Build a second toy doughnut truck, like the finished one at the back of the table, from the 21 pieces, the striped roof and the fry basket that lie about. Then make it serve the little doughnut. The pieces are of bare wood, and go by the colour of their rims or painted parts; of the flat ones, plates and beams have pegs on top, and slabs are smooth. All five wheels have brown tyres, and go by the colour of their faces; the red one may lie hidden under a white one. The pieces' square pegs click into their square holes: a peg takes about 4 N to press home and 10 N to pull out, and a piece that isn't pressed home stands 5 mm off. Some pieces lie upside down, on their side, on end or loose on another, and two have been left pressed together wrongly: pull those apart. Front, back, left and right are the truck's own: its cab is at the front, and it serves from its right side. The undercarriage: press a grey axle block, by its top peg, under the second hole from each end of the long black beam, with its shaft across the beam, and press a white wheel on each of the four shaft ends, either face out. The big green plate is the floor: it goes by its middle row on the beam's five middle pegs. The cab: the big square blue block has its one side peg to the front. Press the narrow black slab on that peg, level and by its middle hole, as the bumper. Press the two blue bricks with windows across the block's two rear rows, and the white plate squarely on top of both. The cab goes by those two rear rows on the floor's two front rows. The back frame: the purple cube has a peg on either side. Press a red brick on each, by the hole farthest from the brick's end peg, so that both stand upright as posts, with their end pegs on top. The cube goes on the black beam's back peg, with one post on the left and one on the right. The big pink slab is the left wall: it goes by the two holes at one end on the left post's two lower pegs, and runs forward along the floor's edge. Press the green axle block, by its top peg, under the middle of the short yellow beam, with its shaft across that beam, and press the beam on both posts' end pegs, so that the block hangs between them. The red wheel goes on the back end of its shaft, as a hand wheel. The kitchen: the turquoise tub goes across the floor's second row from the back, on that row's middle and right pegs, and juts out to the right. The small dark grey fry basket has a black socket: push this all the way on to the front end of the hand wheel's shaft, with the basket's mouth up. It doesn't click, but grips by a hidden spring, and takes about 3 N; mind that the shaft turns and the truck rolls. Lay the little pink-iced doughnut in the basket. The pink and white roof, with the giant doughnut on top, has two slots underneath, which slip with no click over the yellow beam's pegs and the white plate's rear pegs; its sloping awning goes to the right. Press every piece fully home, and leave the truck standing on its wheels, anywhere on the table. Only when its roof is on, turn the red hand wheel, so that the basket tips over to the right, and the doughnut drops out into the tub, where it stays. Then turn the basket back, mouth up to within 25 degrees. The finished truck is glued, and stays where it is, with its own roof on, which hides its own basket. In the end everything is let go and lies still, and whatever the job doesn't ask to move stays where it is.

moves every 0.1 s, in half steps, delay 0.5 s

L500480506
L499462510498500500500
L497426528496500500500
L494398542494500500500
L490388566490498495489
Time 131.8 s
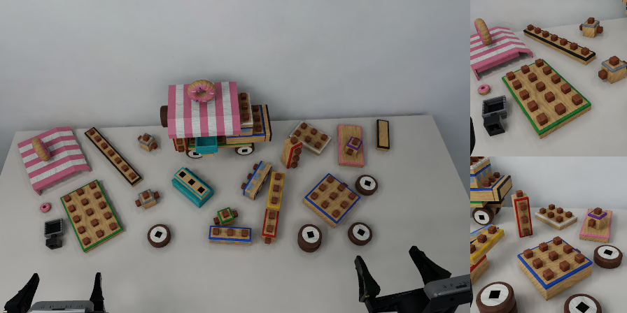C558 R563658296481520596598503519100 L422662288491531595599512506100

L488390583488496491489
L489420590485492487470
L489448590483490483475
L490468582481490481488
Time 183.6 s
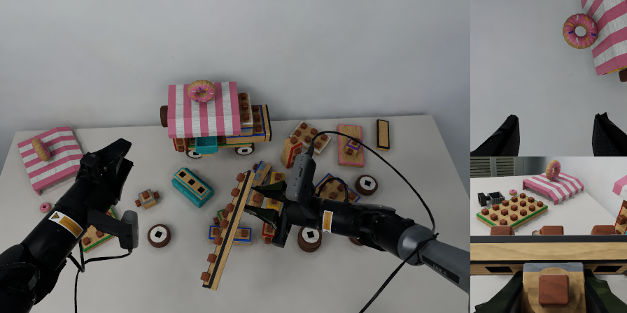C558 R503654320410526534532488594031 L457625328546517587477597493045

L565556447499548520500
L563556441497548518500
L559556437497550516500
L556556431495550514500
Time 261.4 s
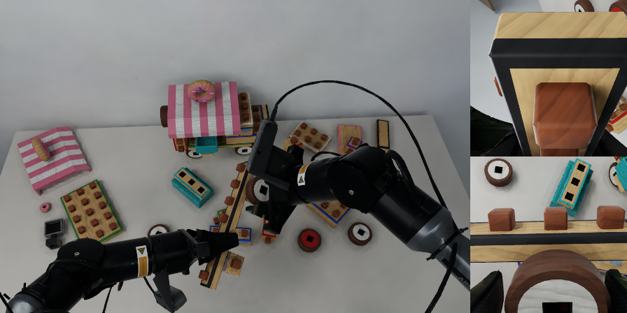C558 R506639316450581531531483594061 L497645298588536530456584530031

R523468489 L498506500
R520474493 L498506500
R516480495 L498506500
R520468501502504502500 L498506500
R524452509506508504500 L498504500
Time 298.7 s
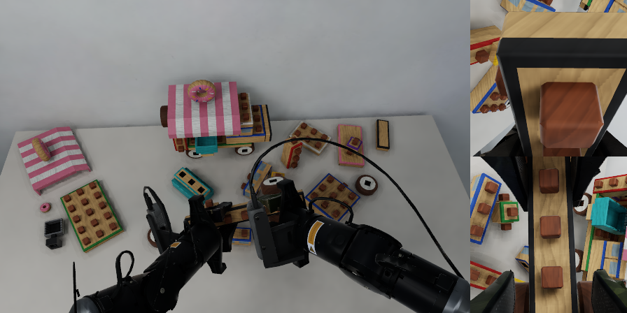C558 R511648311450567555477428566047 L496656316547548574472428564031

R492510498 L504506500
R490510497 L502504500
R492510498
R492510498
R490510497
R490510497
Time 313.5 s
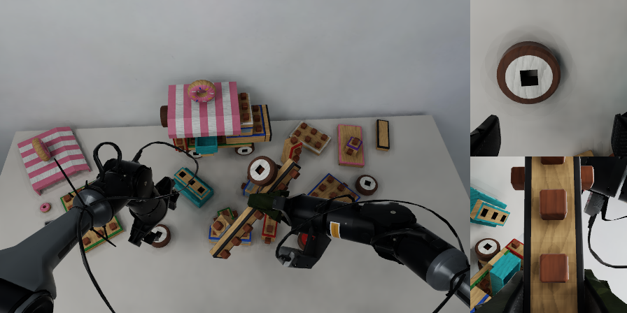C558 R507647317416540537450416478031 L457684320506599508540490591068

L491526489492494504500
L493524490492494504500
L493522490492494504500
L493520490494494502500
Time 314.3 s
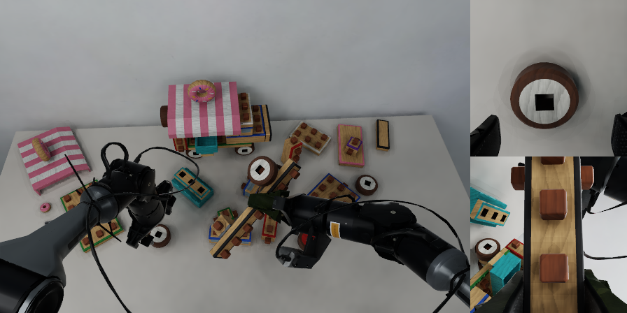C558 R507647317416540537450416478031 L454689319500600503539497592068

L495512490494496502500
L497514490494496502500
L495514490494496502500
L495512490494496502500
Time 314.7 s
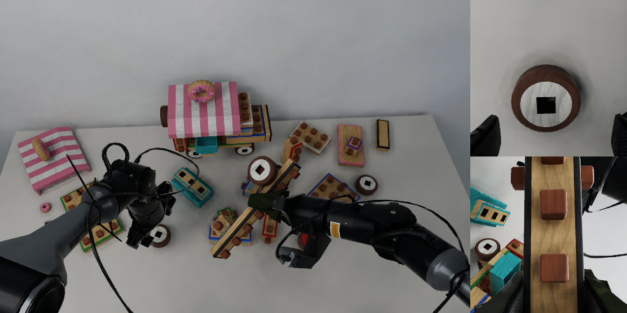C558 R507647317416540537450416478031 L454689319500600503539497592068

L495512490494496502500
L495514490494496502500
L495514490494496502500
L497512490494496502500
L495514490494496502500
L495514490494496502500
L495512490494496502500
L495512490494496502500
L497514490494496502500
L495514490494496502500
L495514490494496502500
L495514490494496502500
L495512490494496502500
L495514490494496502500
L496512492494496502500
L496510492496496502500
L496508492496496502500
L496508492
L496508492
L496508492
R498496502500496502490 L496512492
R498492502502494506490 L496518492
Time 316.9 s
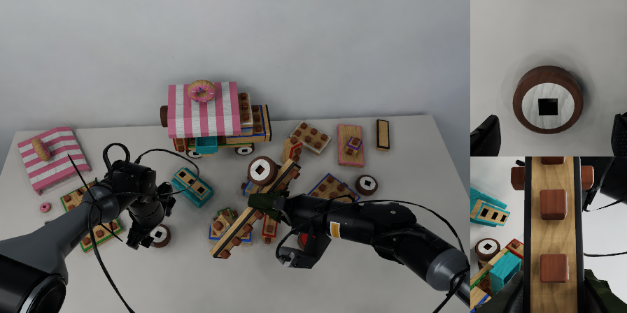C558 R507647317416540537450416478031 L454690319500600502539498592068

R496488502502490508490 L497530490496496500500
R496486504504488508490 L497538490494494502500
R496486506504490508490 L496544492496494502500
R498486508504492508490 L498544494496494500500
R498490508504494504490 L498540494
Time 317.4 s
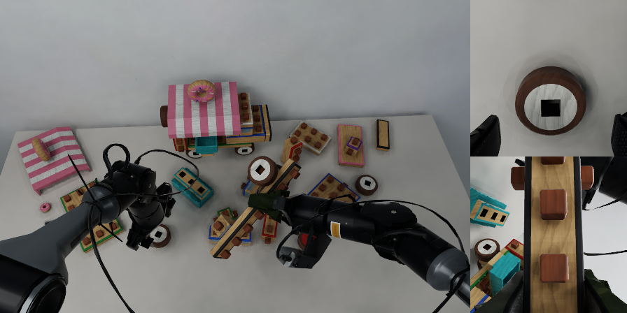C558 R507647317415539536451415478031 L453691318499600502539499592068

R498494508 L500534496
R496496508 L500526496
R496498508 L500520498
R498498508 L500514496
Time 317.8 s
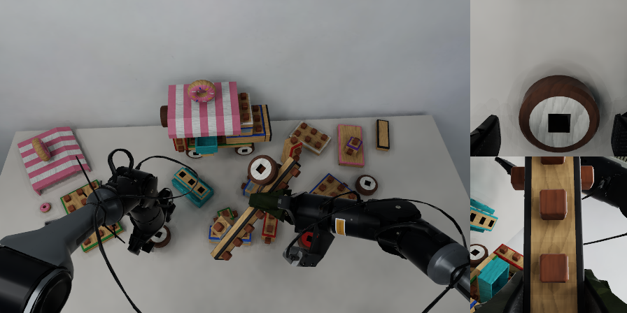C558 R507645316412535531457414474031 L453697317499600500537500593068

R498498506 L500508496
R496498506 L498506496498498500460
R496498508 L498506496498498500460
R496498506 L498506494498498500460
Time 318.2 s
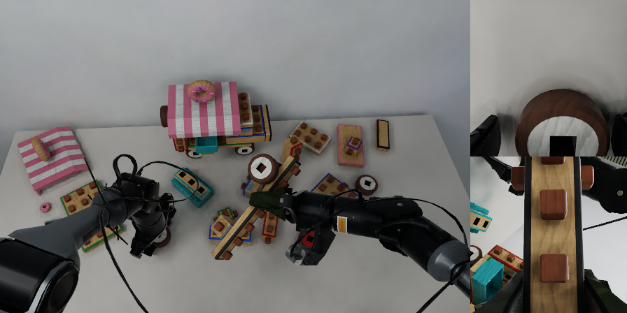C558 R507645316411534530458413474031 L453700317499600500537500593068

R498498506 L500506494498498500460
R498498506 L500506494498498500460
R498498506 L500506494498498500460
R496498506 L500506494
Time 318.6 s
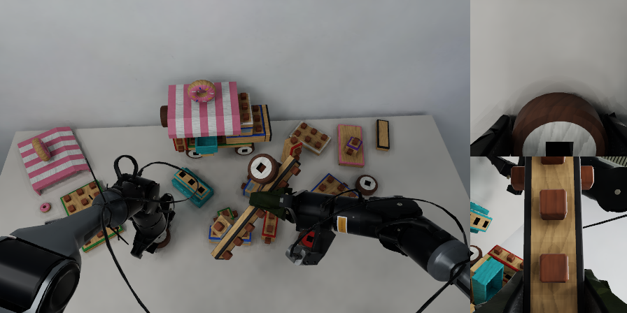C558 R507645316411534530458413474031 L453701318499600500537500593051

R496498506 L500506494
R498498506 L500506496
R498498506 L500506496
R496498506 L500494496
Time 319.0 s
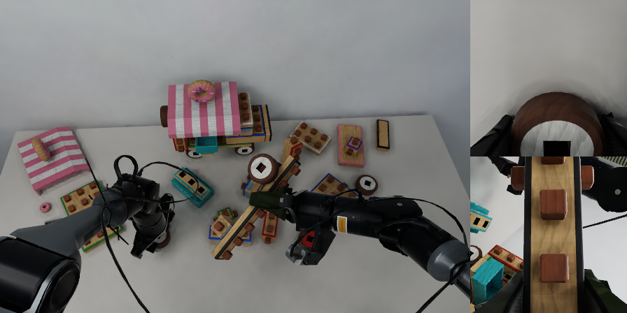C558 R507645316411534530458413474031 L453701318499600500537500593051

R498498506 L498484496
R498498508 L506456500500500498490
R496498506 L514430507504502496490
R496498506 L525410515508504492490
R498498506 L539404524515508491490
R498498506 L547404527517510489490
R496498506 L537430518513508491490
R498498506 L537428512513510491490
R498498506 L540420510513510489490
R498498506 L546406510515512487490
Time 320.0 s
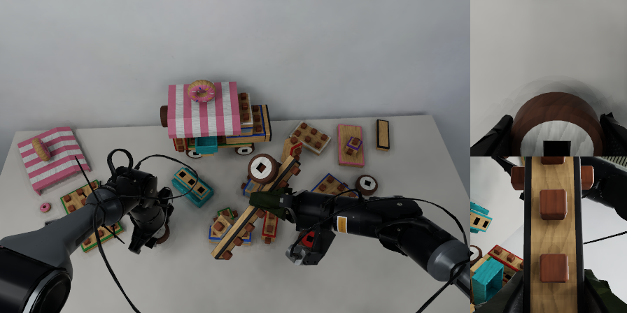C558 R507645316411534530458413474031 L455689320501600505537495593051

R498498506 L538422508513510491490
R496498506 L536422504513512491490
R498498506 L538416500513512489490
R498500504 L542404498515514487490
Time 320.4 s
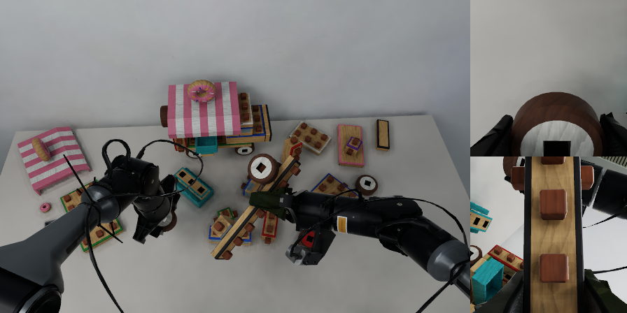C558 R507645316411534530458413474031 L460681322505599510540488591051

R498500504 L534420498513512489490
R498500504 L535422490513514489490
R498498504 L537416484513516489490
R498498504 L543404480515518487490
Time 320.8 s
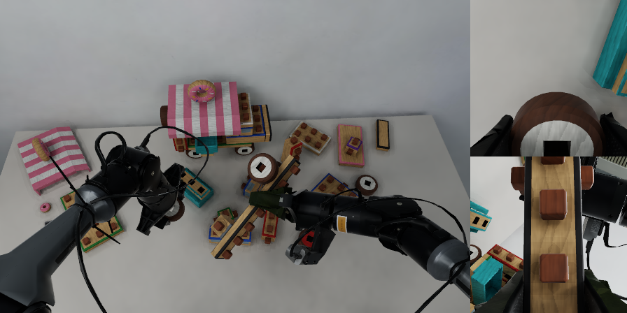C558 R507644317411534530458414473031 L466669324512598517543479588051

R498498502 L535422484513514489490
L540434468513516487490
L545440452511520487490
L553440439513526485490
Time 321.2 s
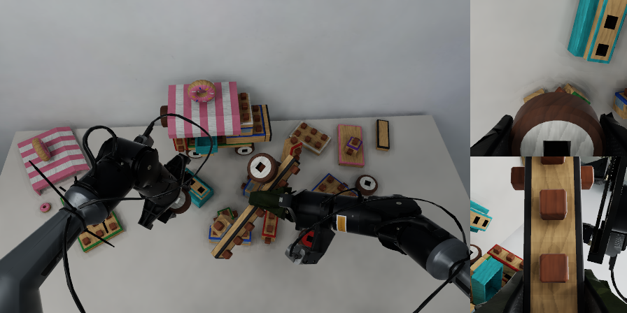C558 R507645317411534530457414473031 L470661323517596521546473585051

L541454452509520486490
L535466454509520488490
L530472456507518488490
L530474456509518488490
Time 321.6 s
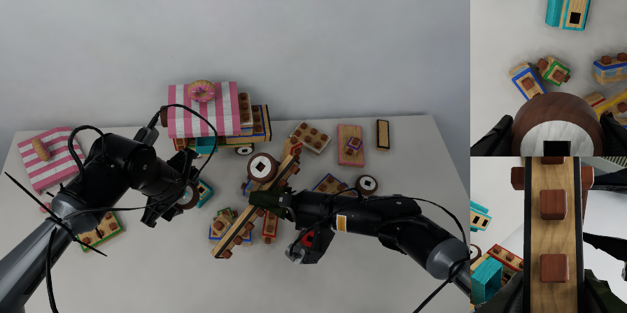C558 R507645317411534530457414473031 L476651320524593526550465579051

L530474462509516488490
L526476471507512490490
L521484479507510490490
L519490485506508492490
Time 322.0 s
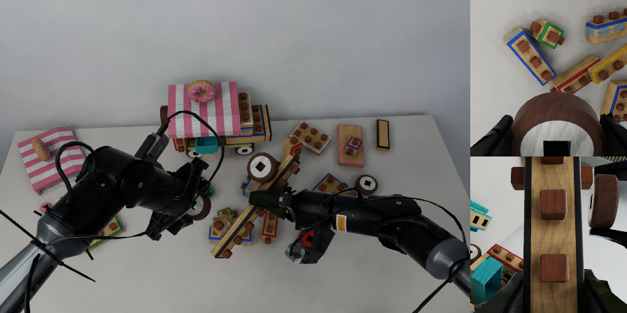C558 R507645317411534530458414473031 L481647312532591525556460573051

L521494489506508492490
L521494491506508494490
L516490493506506494490
L514492497504506494490
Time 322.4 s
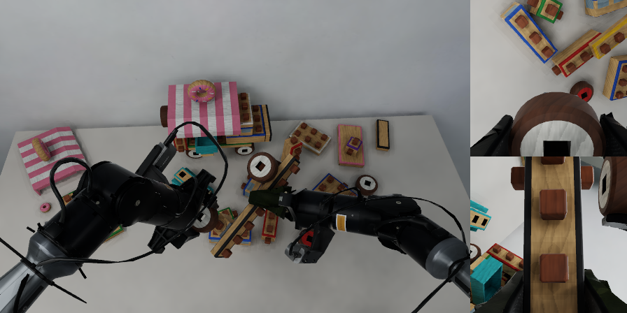C558 R507644317411534531458414473031 L485646307537589525558457569051

L514494501504504496490
L512492501504504496490
L510490501504504496490
L508492498
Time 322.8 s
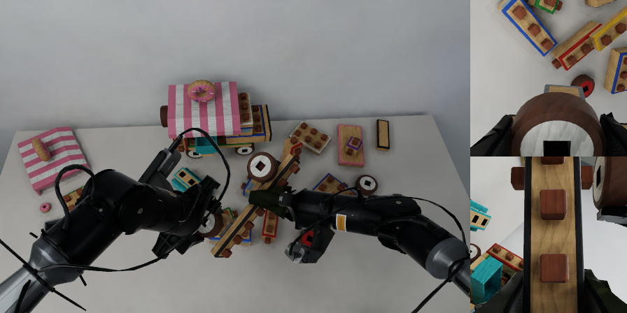C558 R507644317411534531458414473031 L487647306539589525559455568051

L506492498
L506490498
L508488498
L508488498
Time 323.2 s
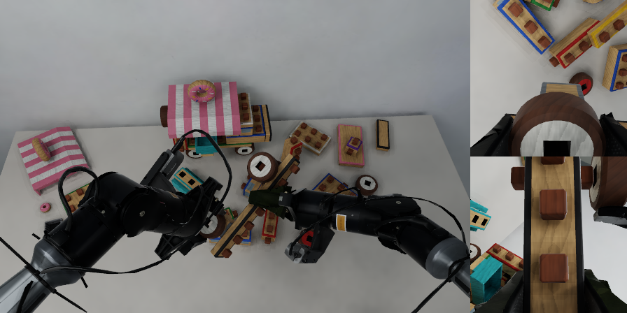C558 R507644317411534531458414473031 L487648306540588525558454567051

L508488498
L508488498
L508488498
L508488498
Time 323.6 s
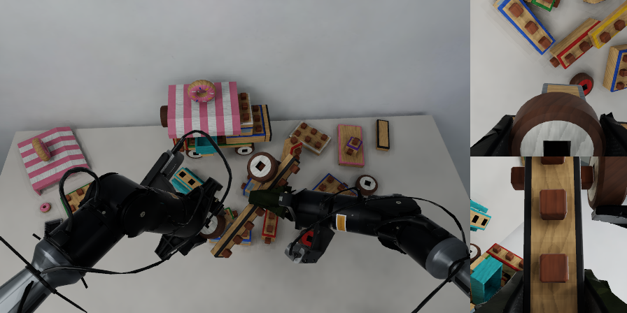C558 R507644317411534531458414473031 L487648306540588525559455567051

L506488500
L504490500
L504490502
L502490502
L502490502
L502490502
L502490502
L502490502
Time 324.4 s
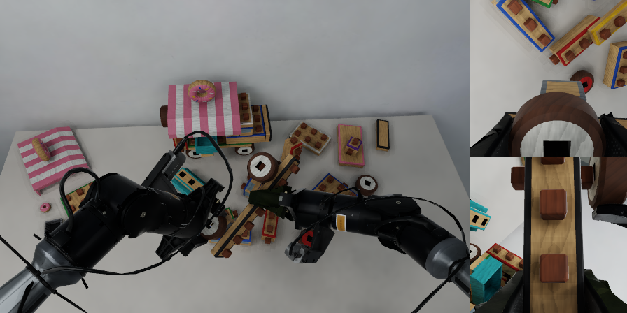C558 R507644317411534531458414473031 L488648305540588525559454566051

L502492502
L502492502
L500494502
L500496500
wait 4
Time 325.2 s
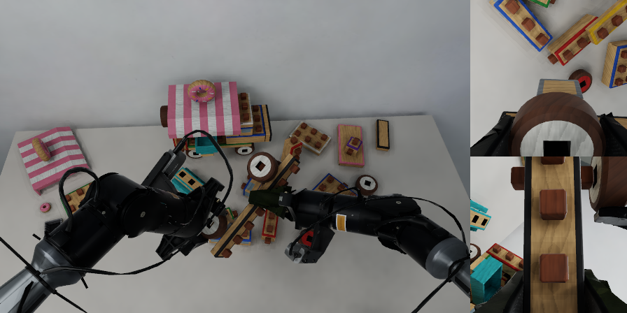C558 R507644317411534531458414473031 L488647305541588525559453566051

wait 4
L502500500502500500490
L504500500504502500490
L506502500506504500490
L502502500506504502490
L500506500
L496508500
L494508500
L494508500
L494510500
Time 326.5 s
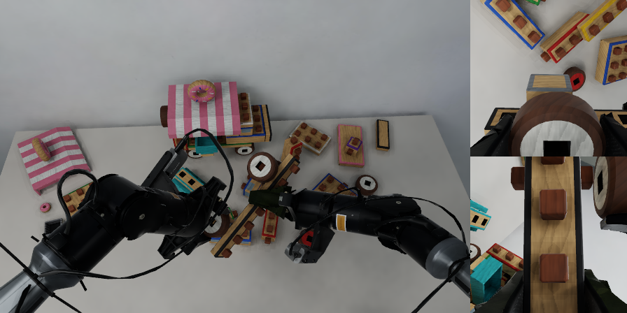C558 R507644317411534531458414473031 L490645306543586528559450563051

L494510500
L494508500
L494508500
L494510500
L494508500
L494508500
L494508500
L494510500
L494510500
L494508500
L496506500
L496506500
L496506500
L496506500
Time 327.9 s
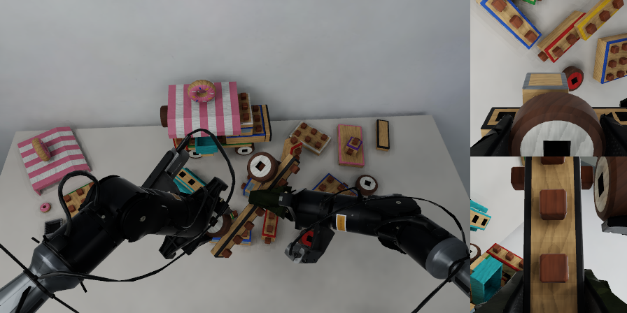C558 R507644317411534531458414473031 L490646306543586528560450563051

L496506500
L496506500
L496506500
L496506498
L498506498
L498504500
L498504500
L498504500
L496504500
L496506500
L496506500
L494508500
L494506500
L496504502
L496502502
L496502502
L496502502
L496502502
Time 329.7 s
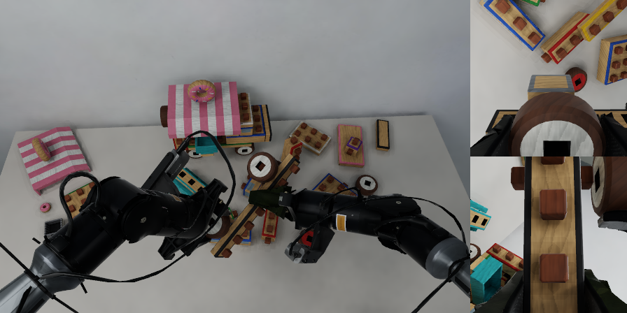C558 R507644317411534531458414473031 L489647305542587528561451562051

L496502502
L496502502
hold
R500498500
R500496500
R500494500
R502492498502500502490
R502492498
R502492496
R500492494
R502490494
R502488494504500502490
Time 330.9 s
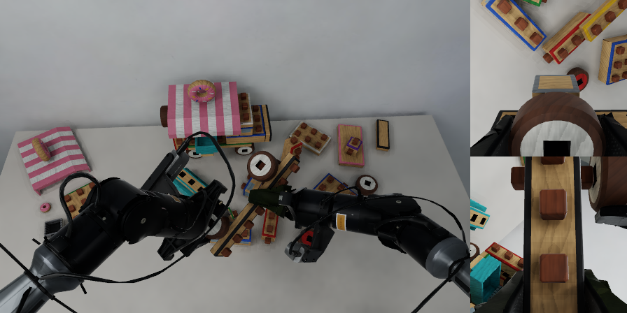C558 R507644318411534531458413473031 L489647305542587527561451562051

R502486494
R502486494
R502486494
R502488494
R502488494
R502488494
R500500500500500500490
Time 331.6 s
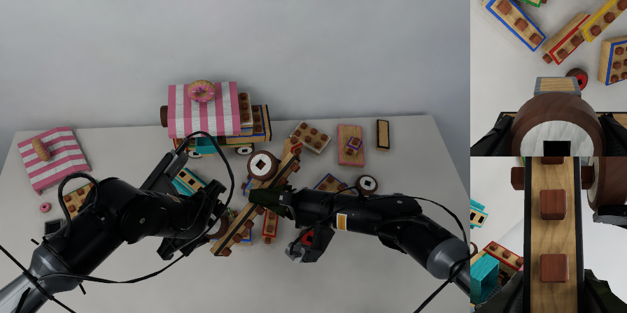C558 R507643317411533531458414472031 L489646305542586528561450562051

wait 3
L502504500502502502490
L504504504504502502490
L504504504
L504506504
R494486494500498504490 L506514502500500502490
R489476489499494510490 L506522500
R485464483499492514490 L504528498496500504490
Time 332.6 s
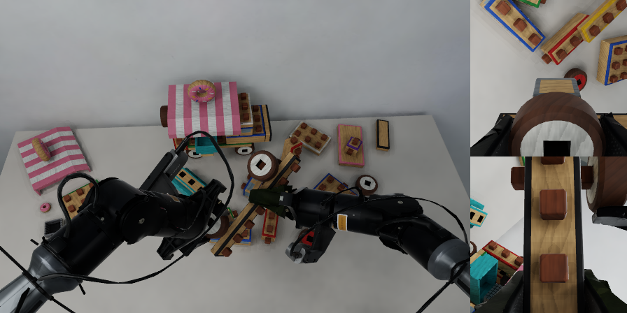C558 R507643317411533531458414471031 L489646306542586528561450562051

R479452477499490518490 L504534496494500506490
R474436469499486524490 L502538492492502508490
R468422460499482528490 L503546490490502507490
R464410454496478534490 L503554490487500509490
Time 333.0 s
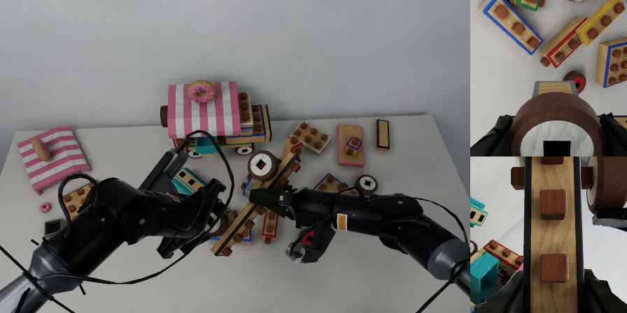C558 R507643318411534531457414471031 L489647306542586530561449561051

R461398448496476538490 L503558488485500509490
R461398448496476536490 L503556488485502509490
R463398448498476536490 L501552488487502509490
R470420458497482528490 L503540490490500507490
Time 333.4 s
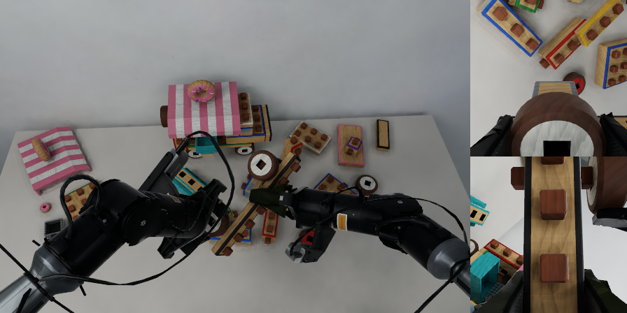C558 R507643318411534531457415471031 L489647306542586530561449561051

R476438467497486524490 L502532492492500506490
R479448473497490520490 L504526494494500504490
R483458479497492516490 L504524494494502504490
R483458479497492516490 L504526496494502504490
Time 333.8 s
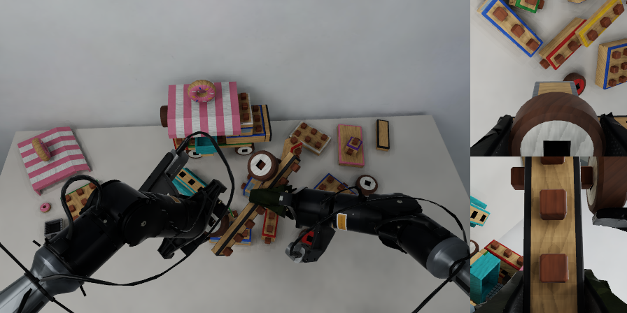C558 R507644318411534531457415470031 L489647306542586530561449561051

R487464483497494514490 L506524496494500504490
R489470485497496510490 L504522498496500504490
R491476487497496510490 L504518498
R493480490498498508490 L506516498
R494484492498498506490 L506514498496500502490
R496488494498500504490 L506512498
R498492494 L506510498
R498490494 L506510498
R498490494 L506508498
R496490494 L506508498
R496490492 L506508498
R496490492 L506510498
R496490494 L506508498
R496488492 L506508498
R496488492 L504506496
R496488492 L504506496
R496488492 L504506496
R496488492 L504506496
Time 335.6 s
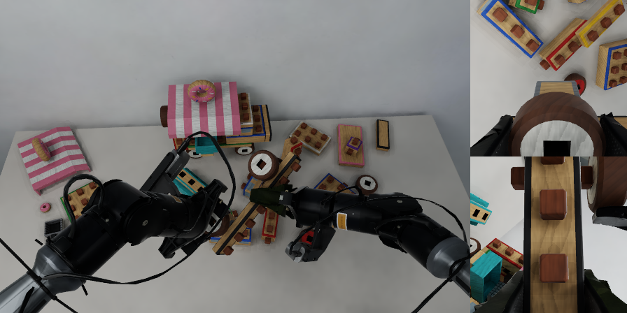C558 R507644318412534532456415471031 L489648307541586530561449561051

R496488492 L504506496
R494488492 L504506498
R494488492 L502504498
R498492496
R498492496
R498492496
R498492496
R498492496
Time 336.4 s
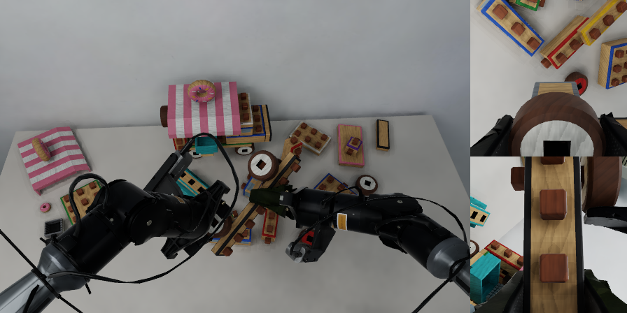C558 R507644318411534531457414471031 L490649307541586529561450561051

R498492496
R498492496
R498494498
R498494498
R498494498
R498496498
R494484494500498504490 L498506500
R489476489500496508490 L498512500
R481454479499490516490 L498522498496500504490
R474434469501484522490 L496534496494500506490
R474438471501486522490 L496532496494500504490
R470426464501482526490 L494540494492500506490
R466412456500478530490 L494546494490500507490
R463404452500476534490 L494550492489502509490
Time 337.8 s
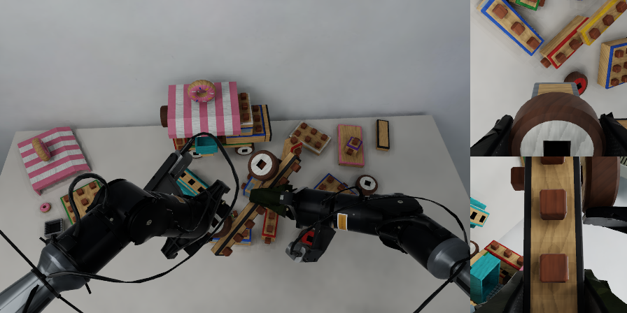C558 R507643317411533531458413472031 L490648306541586529561450561051

R463400450500476534490 L492550492489502509490
R461394446500474536490 L493550490490500507490
R459390444500474538490 L493552490489500509490
R457386440500472540490 L493554490489500509490
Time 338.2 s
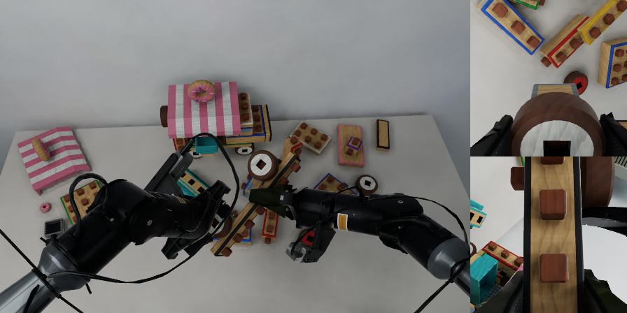C558 R507643317411533531459414471031 L490648306541586529561450561051

R457382438500470542490 L492554492489500509490
R455376436500470542490 L493556490487502509490
R455378436498470542490 L493554490487502509490
R455378436498470542490 L493554490487500509490
R453374433498468544490 L493558490487500509490
R453374433498468544490 L493558490487500509490
R455374434498470544490 L493558490487500509490
R456374432498470544490 L493558490487500509490
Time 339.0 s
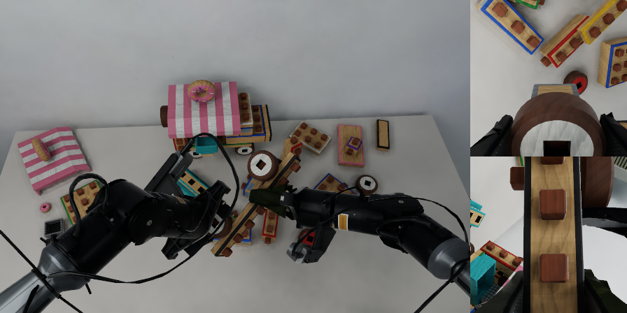C558 R507643317410532530459414470031 L490648306541586529561450561051

R456374432498470544490 L493558490487500509490
R455374434498470544490 L493558490487500509490
R455374434498470544490 L493558490487500509490
R456376432498470544490 L493558490487500509490
R456374432498470544490 L493558490487500509490
R455374434498470544490 L493558490487500509490
R455374434498470544490 L493558490487500509490
R456374432498470544490 L493558490487500509490
R456374432498470544490 L493558490487500509490
R455374434498470544490 L493558490487500509490
R500500500500500500490 L500500500500500500490
hold
R494486496 L498510496
R494482496502498506490 L498514498
R492482496502498506490 L498514498
R492482496502498506490 L500506500498500500490
R494482496502498506490 L504496500500500498490
R492482494502496506490 L504498500
R492482494502496506490
R492484494502496504490
R492482496502496504490
R492482496502496506490
R492482494502498506490
R492482494502496506490
R494484496502496504490
R492484496502496504490 L502500502500500500514
R492482496502496506490 L502500500500500500511
R492482494502496506490 L502500500500500500509
R498496500 L500492500
R502510506502502494490 L500488500
R504514508502502492490 L500488498
R504516508502502492490 L500488498
